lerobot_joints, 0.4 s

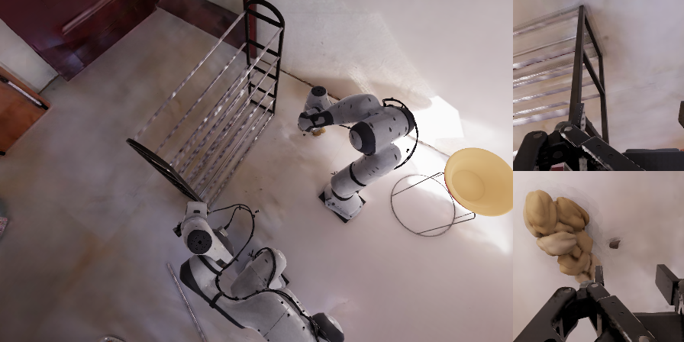R joints -18 -2 -2 -153 -1 151 -15, 391 -444 103, 0 0 -100, 10 99 0, 54. L joints -1 -62 10 -160 7 126 3, 354 353 404, 48 0 -88, 3 100 2, 88. Camera 46 272 1456, 24 -22 -95, -68 -73 0
{"right_j1.pos": -17.9, "right_j2.pos": -2.3, "right_j3.pos": -1.5, "right_j4.pos": -153.3, "right_j5.pos": -1.1, "right_j6.pos": 151.2, "right_j7.pos": -15.0, "right_grip.pos": 62, "left_j1.pos": -1.2, "left_j2.pos": -62.4, "left_j3.pos": 9.5, "left_j4.pos": -159.7, "left_j5.pos": 6.7, "left_j6.pos": 126.1, "left_j7.pos": 3.0, "left_grip.pos": 100}

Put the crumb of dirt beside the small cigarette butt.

{"right_j1.pos": -17.9, "right_j2.pos": 5.1, "right_j3.pos": -1.5, "right_j4.pos": -154.1, "right_j5.pos": -10.3, "right_j6.pos": 159.6, "right_j7.pos": -2.0, "right_grip.pos": 29, "left_j1.pos": -1.2, "left_j2.pos": -62.4, "left_j3.pos": 9.5, "left_j4.pos": -159.7, "left_j5.pos": 6.7, "left_j6.pos": 126.1, "left_j7.pos": 3.0, "left_grip.pos": 100}
